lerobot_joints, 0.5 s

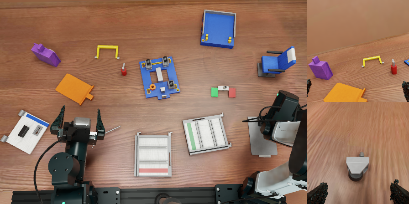R joints -21 98 22 27 48 41, 230 -475 40, 13 -86 -50, -99 -16 1, 61. L joints 3 1 0 -5 5 15, 242 246 186, 100 -4 -8, -6 -97 -24, 90. Camera 18 46 899, 33 -1 -95, -3 -100 0
{"right_j1.pos": -20.6, "right_j2.pos": 97.9, "right_j3.pos": 22.1, "right_j4.pos": 27.1, "right_j5.pos": 48.0, "right_j6.pos": 40.6, "right_grip.pos": 68, "left_j1.pos": 2.7, "left_j2.pos": 0.7, "left_j3.pos": 0.4, "left_j4.pos": -4.6, "left_j5.pos": 4.6, "left_j6.pos": 14.7, "left_grip.pos": 100}

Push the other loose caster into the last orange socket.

{"right_j1.pos": -26.0, "right_j2.pos": 105.6, "right_j3.pos": 23.6, "right_j4.pos": 37.6, "right_j5.pos": 43.9, "right_j6.pos": 34.9, "right_grip.pos": 68, "left_j1.pos": 2.7, "left_j2.pos": 0.7, "left_j3.pos": 0.4, "left_j4.pos": -4.6, "left_j5.pos": 4.6, "left_j6.pos": 14.7, "left_grip.pos": 100}
